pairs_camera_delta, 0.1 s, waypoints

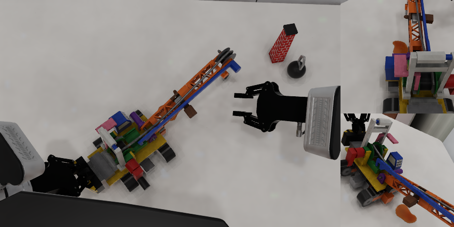R 135 -17 687, -73 -8 68, 6 -100 -6, 27. L -158 108 666, 48 -5 87, 63 71 -31, 12. Camera 756, 0 -38 -93

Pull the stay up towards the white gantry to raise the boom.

R: position x=-1 y=+0 z=+0 rotation rx=+0.0 ry=+0.6 rz=-0.1 grip=+1 | L: position x=+7 y=-6 z=+2 rotation rx=+0.7 ry=-0.4 rz=+0.0 grip=-12
